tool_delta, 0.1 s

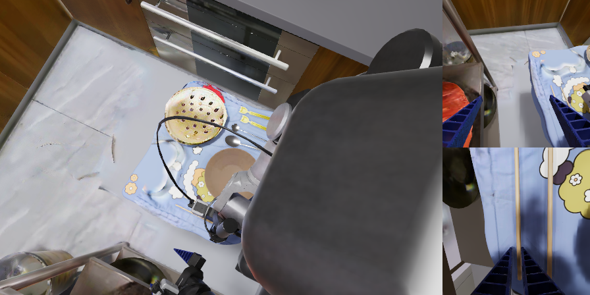R -6 1078 -59, -24 95 -18, 42 27 87, 15. L -147 888 -154, -66 60 45, 55 -1 83, 103. Camera 1093, 0 98 18, 100 0 0

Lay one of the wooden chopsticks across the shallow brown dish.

R500500500500500500499
